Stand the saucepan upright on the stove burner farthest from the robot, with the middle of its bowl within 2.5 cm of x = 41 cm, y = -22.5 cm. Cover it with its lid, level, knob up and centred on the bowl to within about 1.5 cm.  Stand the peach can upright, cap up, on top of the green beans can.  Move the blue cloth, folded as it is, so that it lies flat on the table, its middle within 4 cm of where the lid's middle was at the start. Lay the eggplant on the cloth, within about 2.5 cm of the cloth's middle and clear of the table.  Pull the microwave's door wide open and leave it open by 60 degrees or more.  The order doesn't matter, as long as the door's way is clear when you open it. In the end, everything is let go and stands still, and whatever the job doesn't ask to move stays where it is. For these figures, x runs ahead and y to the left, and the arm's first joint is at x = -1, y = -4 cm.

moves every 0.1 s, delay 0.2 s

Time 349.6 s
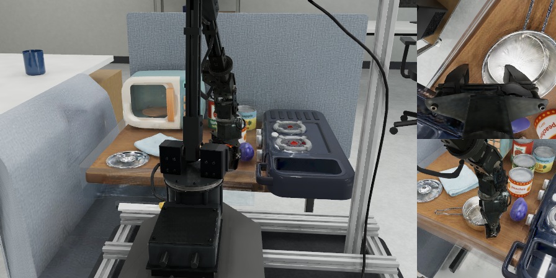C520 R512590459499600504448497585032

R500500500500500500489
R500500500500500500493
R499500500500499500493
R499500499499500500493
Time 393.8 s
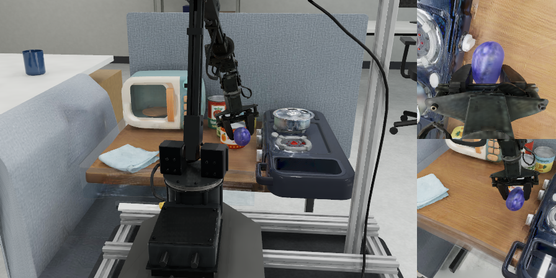C520 R518576479517598505403518483036

hold
hold
hold
hold
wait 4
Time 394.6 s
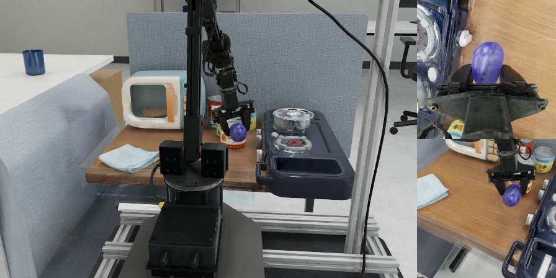C520 R517576479517598505403518483036

R485502499500504500490
R470503498500507500490
R462504498499505500490
R460504497499505500490
R460504496499505500490
R461505496499505500490
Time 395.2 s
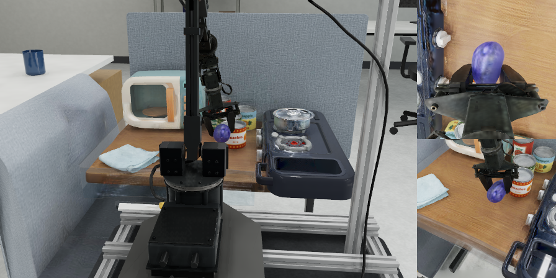C520 R505576479516599504401516498036

R461505496498504499490
R460506496498505499490
R461507497499505500490
R461508495498505500490
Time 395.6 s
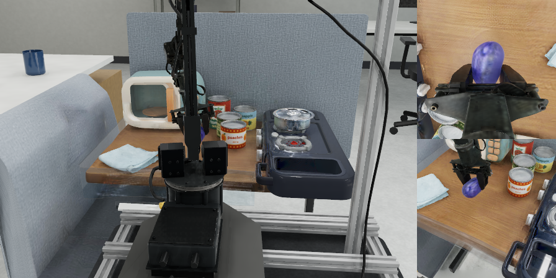C520 R491577477516599502402516510036

R460506497499505500490
R460505498499505499490
R460506498499505499490
R460507497499506500490
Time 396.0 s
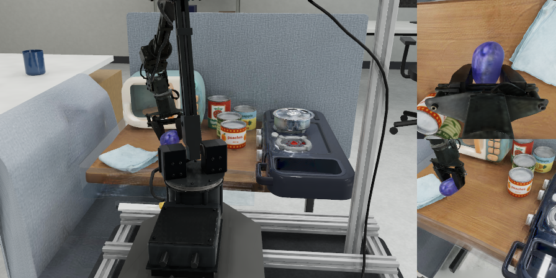C520 R477579476516599499404516521036

R463507496499505500490
R476506498
R481508498499501500490
R483509499499504500490
